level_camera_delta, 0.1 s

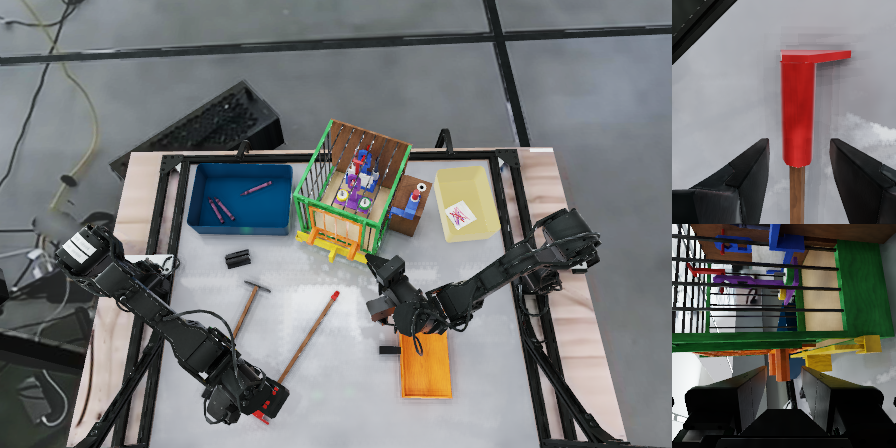R 67 897 300, -63 18 76, 15 98 -12, 34. L -168 966 30, 29 92 -26, -80 38 46, 33. Camera 1026, -1 92 40, 100 1 0

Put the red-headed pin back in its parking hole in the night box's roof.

R558496504482503508501 L500500500500500500501
